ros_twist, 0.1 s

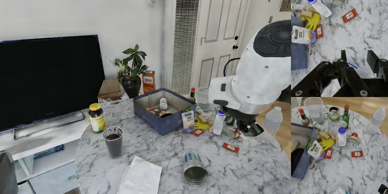R 373 118 273, 21 -53 -82, -88 27 -40, 41. Camera 268 608 587, 65 -62 -45, -70 -71 -2

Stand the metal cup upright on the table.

twist: {linear: {x: 0.014, y: 0.055, z: -0.053}, angular: {x: -0.10, y: 0.14, z: 0.24}}
gripper: {position: 0.042}
